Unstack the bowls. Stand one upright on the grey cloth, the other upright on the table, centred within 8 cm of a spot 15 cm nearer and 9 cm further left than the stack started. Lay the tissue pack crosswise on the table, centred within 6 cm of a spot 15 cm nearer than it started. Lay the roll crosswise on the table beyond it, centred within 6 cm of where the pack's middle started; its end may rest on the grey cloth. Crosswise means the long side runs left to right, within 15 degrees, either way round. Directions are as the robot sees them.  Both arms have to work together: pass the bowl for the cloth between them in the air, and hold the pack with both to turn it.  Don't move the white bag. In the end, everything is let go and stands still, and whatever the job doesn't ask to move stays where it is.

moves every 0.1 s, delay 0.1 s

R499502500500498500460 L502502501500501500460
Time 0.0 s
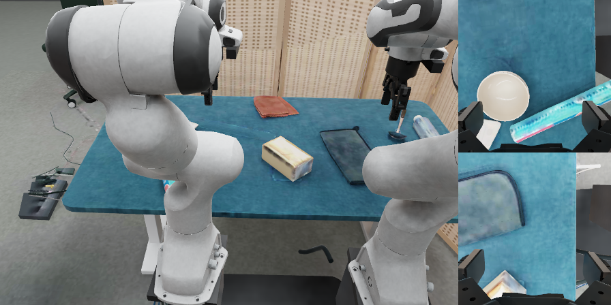C538 R612631464499600495489495401085e598543350 L489629481502600499486499401085e472544364

R497503501500495500460 L504504503499502500460
R490511502501484501460 L513513510497506500460
R483519504502474501468 L522522517494510500467
R475529505504462502477 L532534526492514499476
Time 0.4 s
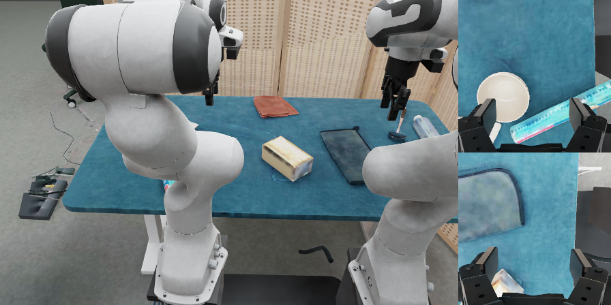C538 R611632465499600495496495400059e599543350 L490629481502600498484498401059e472543366

R470538505504455503486 L540542534490516499485
R468542505504450503495 L544547539488518499494
R468543505504449503500 L546549541487519499500
R468543505504448503500 L547550542487519499500
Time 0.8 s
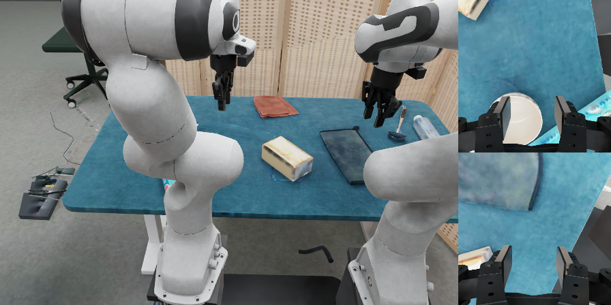C538 R603640467498600499538500408040e604543352 L500639487501600490469491405040e474538382

R469543505504447502500 L547550543487519498500
R469542505504447502500 L547550543487519498500
R469542506504447502500 L547550543487519498500
R469542506504447502500 L547550543488519498500
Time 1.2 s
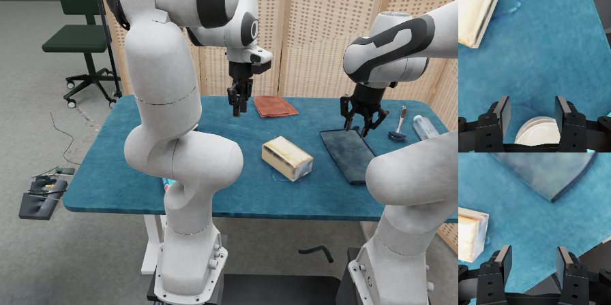C538 R593651468494600502579506439040e610541358 L512651496499598479452480415040e480536407

R469543506504447502500 L547551542488519498500
R469544506504447502500 L547550541487519498500
R469544506504447502500 L546550539486519499500
R469544506504447502500 L542546536487517499500
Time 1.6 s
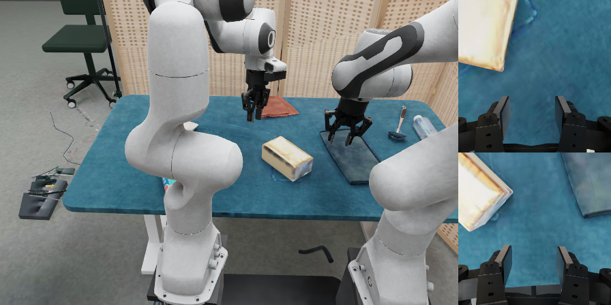C538 R582662470490599504599511495040e613538371 L526666507495595469435473429040e490543432

R468544507504448502500 L538542534488516500500
R470541506503452502500 L527532527491513500500
R473538507503456501500 L518522521493509501500
R481529508502468501500 L509512513495506501500
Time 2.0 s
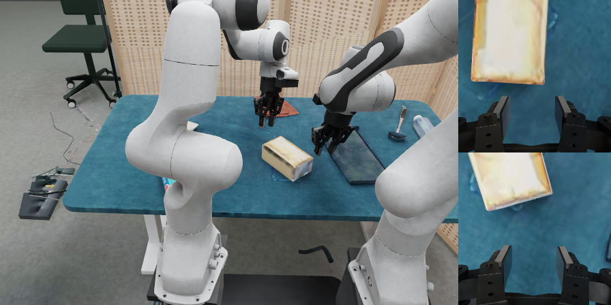C538 R573673470485599502589513543040e612536385 L536676515491592462427468440040e496552446

R488521508502478500500 L503505508497504501500
R495513508501488499500 L500502505498503501500
R498508506501493499500 L499501502498503501500
R499505504500497500500 L498502501498502501500
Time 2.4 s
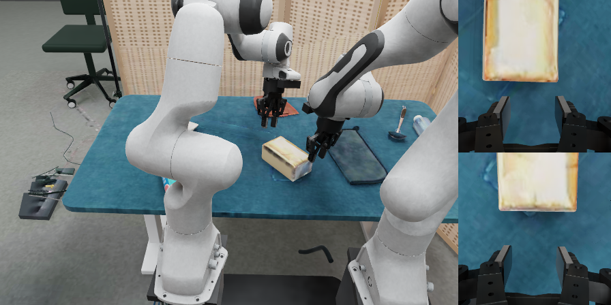C538 R570677472485599500581512558040e608536392 L537677516491591461426467441040e498555450

R499504503 L498503501498502501500
R499504502 L498503501
R499505502 L498503501498502501500
R499505502 L498504501
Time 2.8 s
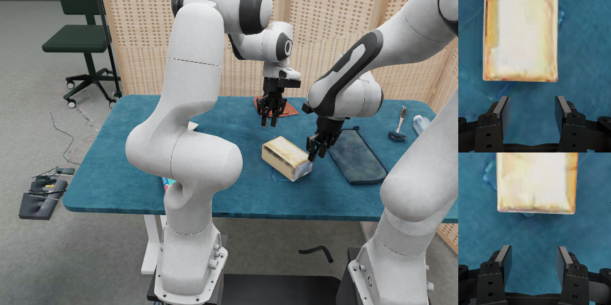C538 R570677472485599500580512559040e608536393 L537676517491591460426467442040e498555450

R499504502 L498504500
R499504502 L498504500
R499503502 L498504500
R499503501 L498504501
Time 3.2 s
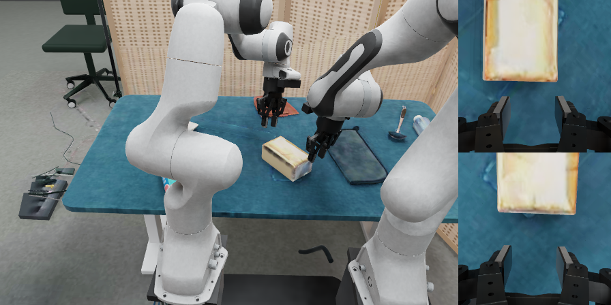C538 R570677472485599500580512559040e607536393 L537676517491591460426467442040e498555450

R499503501 L498504501
R499503501 L499504501
R500503501 L499503501
R500503501 L499502501
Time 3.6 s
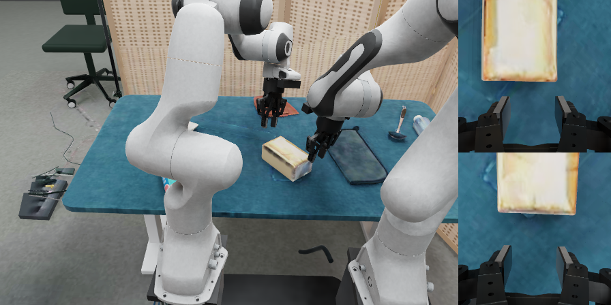C538 R570677472485599500580512559040e607536393 L537677516490591460425467442040e498555450

R500503501 L499502501
R500503502 L499502501
R499503502 L499502501
R499502501
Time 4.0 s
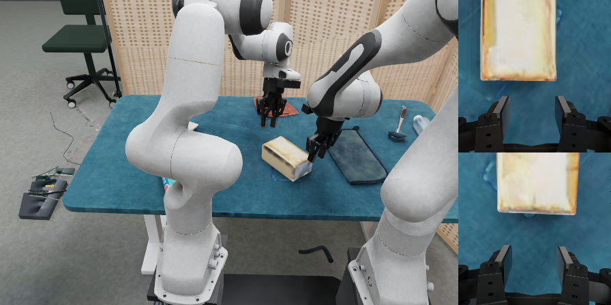C538 R570677472485599500579512559040e607536393 L537677517489591459425466443040e498556450

R500502501
hold
hold
hold
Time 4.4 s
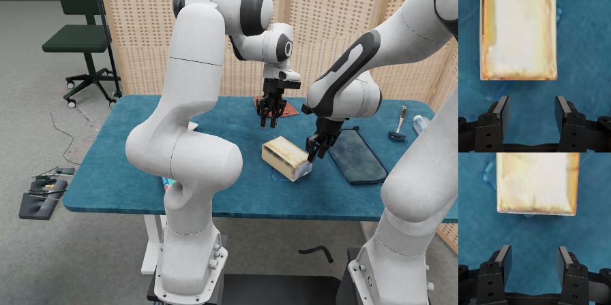C538 R570678472485599500579512559040e607536394 L537677517489591459425465444040e498556451

hold
R497501502
R493501502500502500500 L500500499
R493509503 L500509500
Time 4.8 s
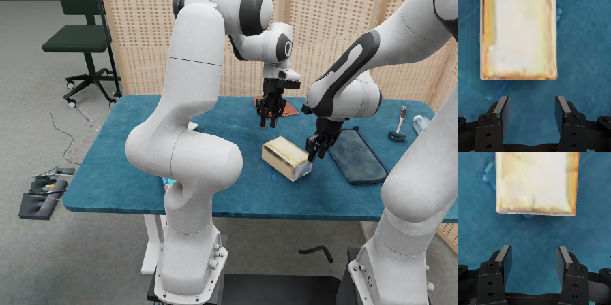C538 R570678473485599500579512559040e606536394 L537677517489591459425466443040e498556451

R493516503 L500517500
R495530503 L500533501500501500500
R498541503 L500546502501502500500
R500541504 L501547504
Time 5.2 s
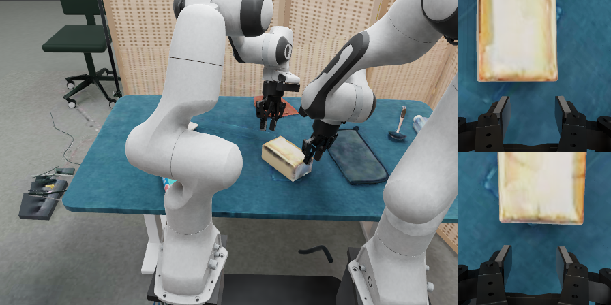C538 R567683473482598501581514557040e600537400 L536683516488590458425464445040e499558453

R501538505500499496500 L502543504
R498525510500499496500 L506528500
R493514513 L510515497503501499500
R487506518 L514506492503501499500
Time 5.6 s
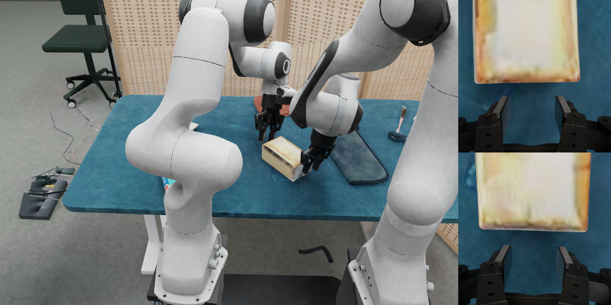C538 R568692474485599501581512558040e590539407 L536692515488589457424463446040e500562457

R484502520 L517502488504500499500
R484501517 L515502487504500499500
R486501513 L512502486504499500500
R487500511 L509501485503498500500
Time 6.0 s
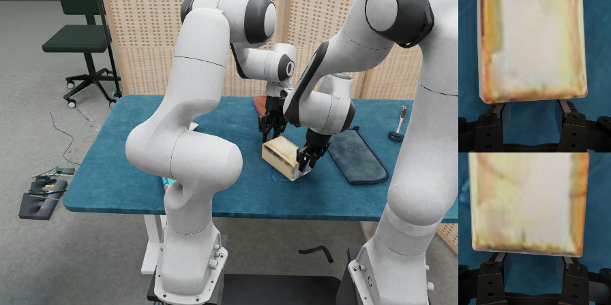C538 R565693478486599501581510558040e586541410 L539693514488590458423465447040e501563457

R487498510 L509500485502498500500
R488492509 L509493485502498500500
R488486509 L509487485502498500500
R488475509 L509477485502498500500
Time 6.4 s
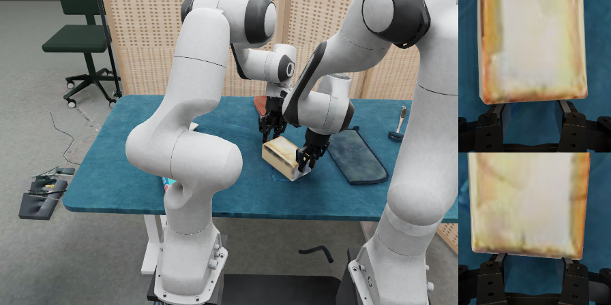C538 R565693478487599501580510558040e585541411 L539693514488590458423465447040e501563457

R488465509 L508468484
R489463504500498503500 L506468476501494500500
R490464499500494504500 L503471468500490501500
R495471489500485504500 L498480449499481500500
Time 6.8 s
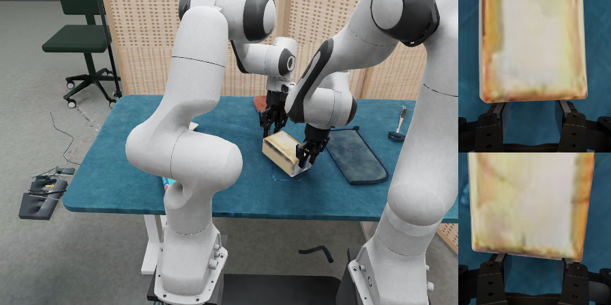C538 R566689480488599499579510560040e589540409 L540688515488591461423467445040e500560454

R499478481501478504500 L495487434498473500500
R501482476501470504500 L494492420499466499500
R502483474501466504500 L494495414500462498500
R500483474501463504500 L495495410501459498500
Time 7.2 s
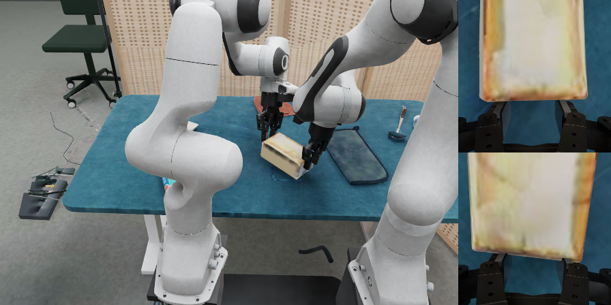C538 R569687473489599494562512578040e596538404 L535685501498590456440464429040e496551445

R498483475502462504500 L496493409502458499500
R494482476502462504500 L498492410503458499500
R490482476502462504500 L501491412504459500500
R487484478502466505500 L504493422504463500500
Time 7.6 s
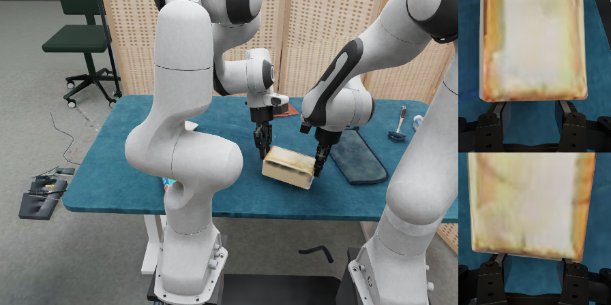C538 R572687466491599490534513593040e600537401 L532686482512589456466462414040e491544433

R485487481502470505500 L506495433504468501500
R483495486502479504500 L509503453505477500500
R483503491501487504500 L511510470505485500500
R483510494501492503500 L512517484504491500500
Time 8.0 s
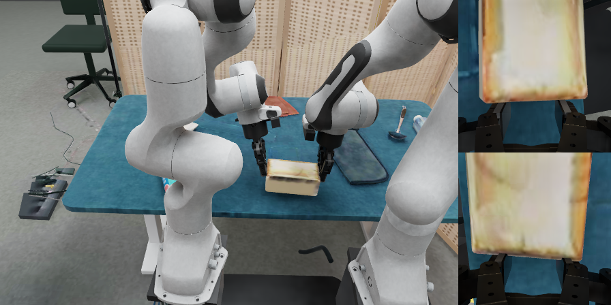C538 R573687461492599488508513599040e602537400 L530686465523590462491463408040e488538420

R483516497502496502500 L512521492503494500500
R484514498502497501500 L514518497503496500500
R485511498 L514515498502498499500
R485504499 L514510499502498499500
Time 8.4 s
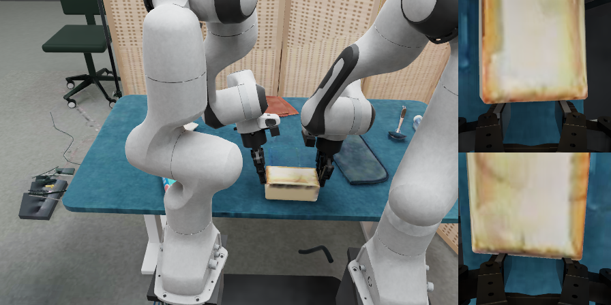C538 R573693460492599488504513599040e597538403 L529692462524590464496464407040e489539421

R485499500 L514505501502498499500
R485496500 L514502501502498499500
R485496500 L514501501502498499500
R485496500 L514501501502498499500
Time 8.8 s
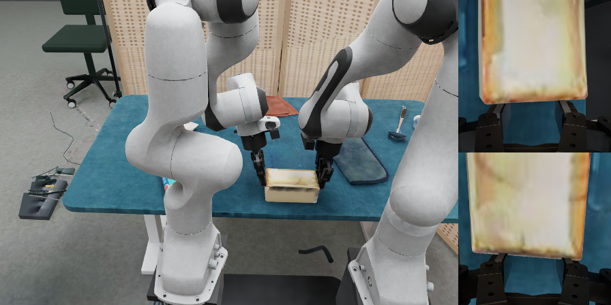C538 R573693460492599488503512599040e595538404 L529693461524590464496464407040e489539423

R485496500 L514501501502498499500
R485496500 L514501501502498499500
R485496500 L514501501502498499500
R489496500 L510501502502498499500
R493496500 L506501502502498499500
R506496499 L493501502502498499500
R518496499 L481501502502498499500
R521491498 L477496502502498499500
R522486496 L474491501502498499500
R514467494 L478472499
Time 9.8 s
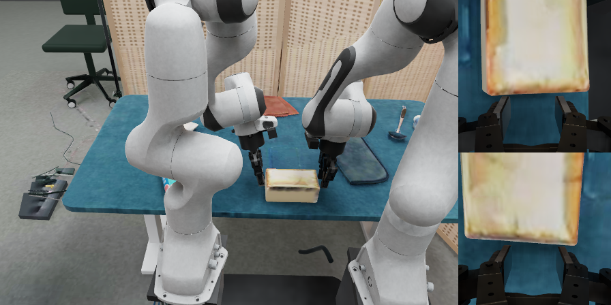C538 R577693462493599489502511599040e597538404 L527693463525590464496464407040e489539422

R506450491499501503500 L484453497
R499441490499503503500 L482443497503501500500
R497438490500504504500 L477440498505503500500
R503449494500511503500 L457454502508512500540
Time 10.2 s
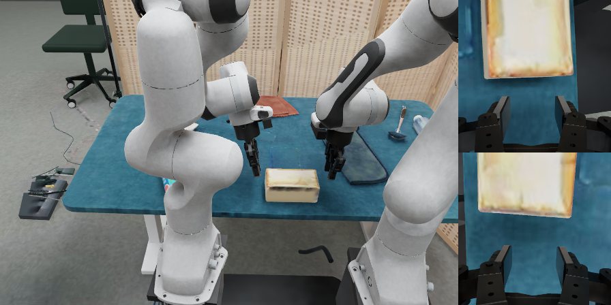C538 R580683462492599488501512599040e608536395 L524683464524590464492464407040e484537414

R512462497499518501500 L440469505510520499540
R527470504497532499500 L424481508512529498540
R538473510495543498500 L416488509513534497533
R546472516494553498500 L414491510513537496525
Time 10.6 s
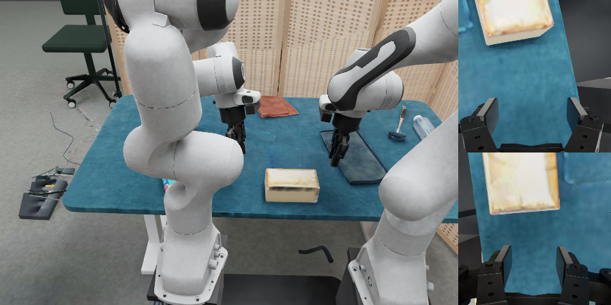C538 R582672464486598489520513597040e618537383 L507673469516593468470474408064e479535400

R549469519494558498500 L415491511513539495516
R548468520494561499500 L417490511514540495508
R547467520493562500500 L419490512514541495500
R546467519493562500500 L421491514515540495500
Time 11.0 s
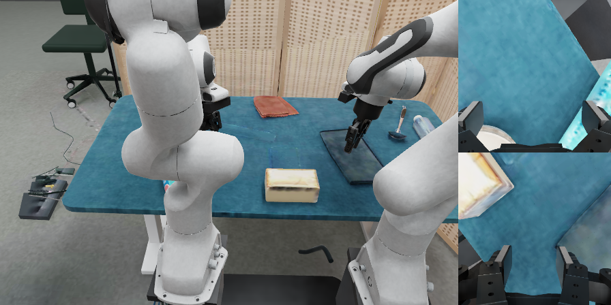C538 R598664473481598495574517565040e618537378 L477669475506597475431486429085e475536395

R546467519492562500500 L423491517516540495500
R542470517493557500500 L433493517515535496500
R538472515493553500500 L443495516513531496500
R526480509494539500500 L465497511510521497500
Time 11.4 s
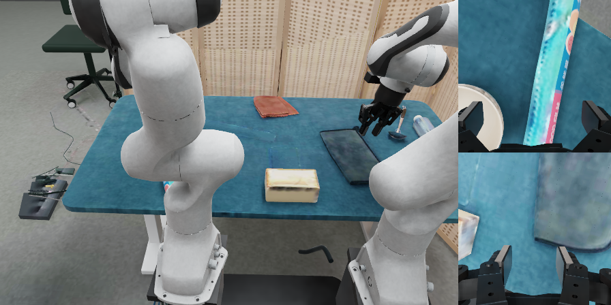C538 R612656480479598503597521513040e617537375 L454666479502599485409496458085e472536392

R517486503494527500500 L482500507507513498500
R508492498495515500500 L495502505505507498500
R503496496496509499500 L501503503504503499500
R502498495496505499500 L503504503504501499500
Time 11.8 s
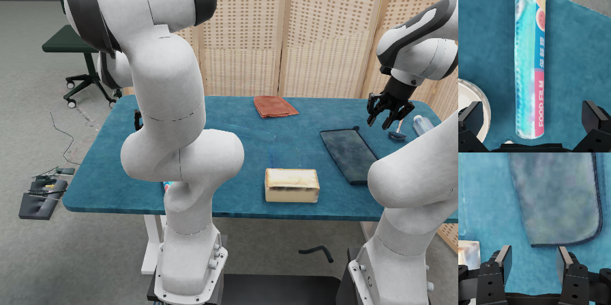C538 R616653483479598505597522493040e616537375 L449665480502599488405498469085e471536392

R502498494496504499500 L503504502504500499500
R502498494497503499500 L503504502504500499500
R502497494497503499500 L503504502504500499500
R502497495497503499500 L503504502504500499500
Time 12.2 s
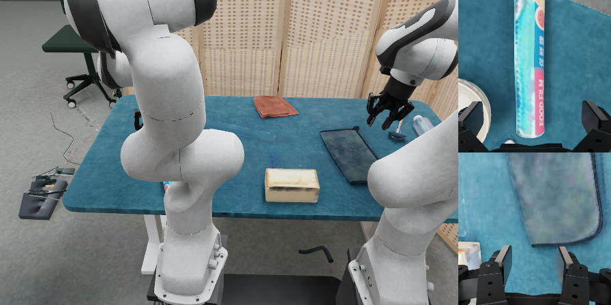C538 R616653483479598505597521492040e616537375 L449665480502599488405498469085e471536392

R502497495497503499500 L503504502504500499500
R503497494497503499500 L503504501504500499500
R503497494497503499500 L503504501503500499500
R503497494497503499500 L504505500503500498500
R503497494497503499500 L504505499
R502497494497503499500 L504505499
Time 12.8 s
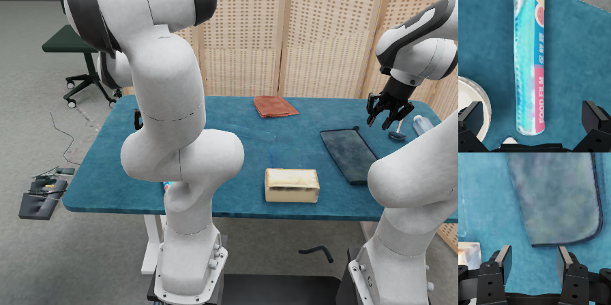C538 R616653482479598504597521491040e616537375 L449665481501599489405498469085e471536392

R502497495498502499500 L505505499
R502497497 L505505499
R501498498 L505504499
R501498498 L505504499
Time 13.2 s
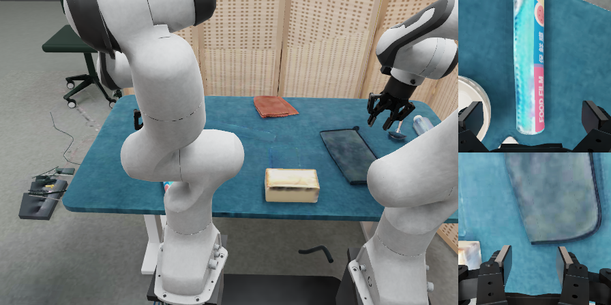C538 R616653482479598503597521490040e615537375 L449666481502600490405499469085e471536392

R501498497 L504502499
R501498497 L504500500
R501498497 L504500500
R501498498 L503500500
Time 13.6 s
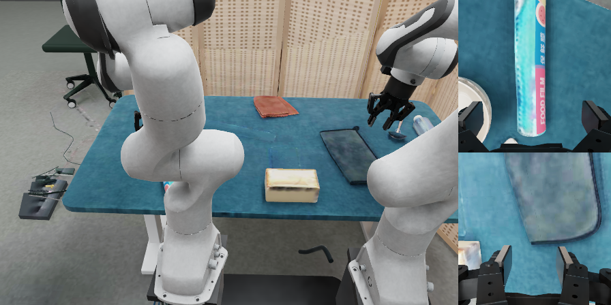C538 R616653482479598503597521489040e615537375 L449666481502600491405499469085e470536392

R501498498 L503500500
R501498498 L503500500
R501498498 L503500500
R501499498 L503500500
R501499498 L504502497500499499491
R501499498 L505504495499499499491
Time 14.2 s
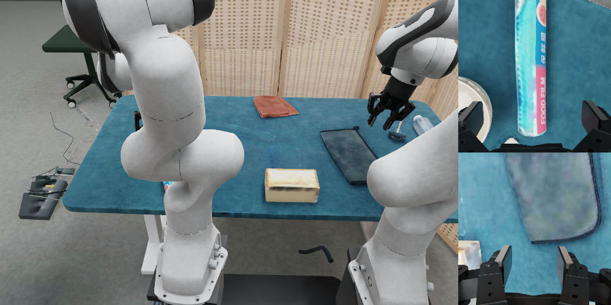C538 R616653482479598503597521489040e615537375 L449667481502600491405499469083e470536392

R501499498 L508516483497499498494
R501499498 L511528473494499498500
R501499498 L514542462492499497500
R501499499 L516552456490499497500
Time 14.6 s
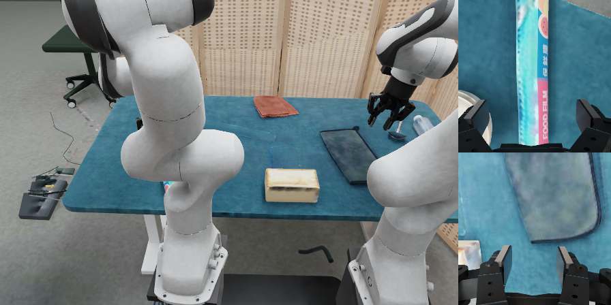C538 R616653482479598503597521489040e615537375 L451671476504599488405500469076e470536392

R501499499 L512559463491499497500
R500498499 L509562472492499498500
L503558485494500499500
L498555493495500501500
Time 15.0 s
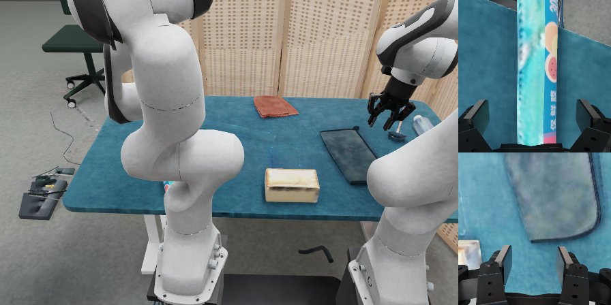C538 R616653481479598503597521489040e615537375 L456686465508598482405502469076e470536401

L495542499496500501460
L494532501497500502460
L494520503497501502460
L495511505498501501460
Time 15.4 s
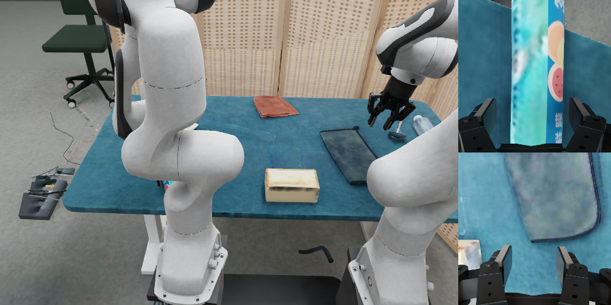C538 R616653481480598503597520489040e615537374 L456697463508598480405501468059e470537417

L496506505498500501460
L497504505499500501460
L497504505499500501460
L497504505499500501460
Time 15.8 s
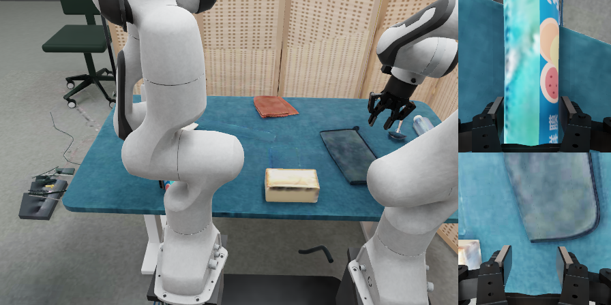C538 R616652481480598503597520489040e615537374 L456698463508598480405501469046e471538419

L497499505
L497493505
L497473505
L498454504
L500434504
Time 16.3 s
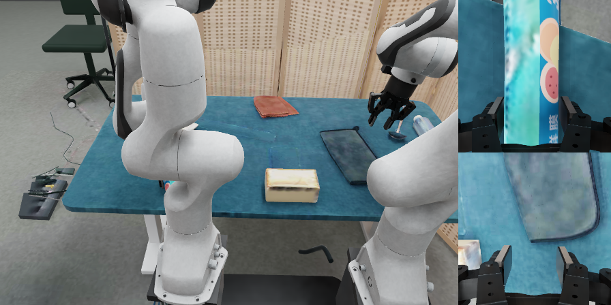C538 R616652481480598503597520489040e615537374 L456696463506598479404500471046e470538416

L501421504500497500490
L513429506501491500490
L525441508501487501490
L547462513499480501490
